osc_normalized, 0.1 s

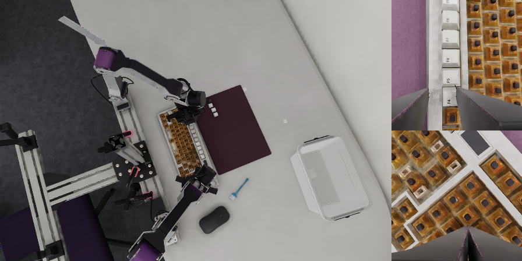R 189 -162 34, 17 20 -96, 77 -64 0, 0. L 251 80 54, 11 -35 -93, -99 1 -12, 24. Camera 149 -227 1201, 9 22 -97, 93 -36 0

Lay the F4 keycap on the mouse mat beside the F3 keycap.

[0.000, 0.000, 0.000, 0.000, 0.000, 0.000, 1.00, 0.000, 0.000, 0.000, 0.000, 0.000, 0.000, 0.46]
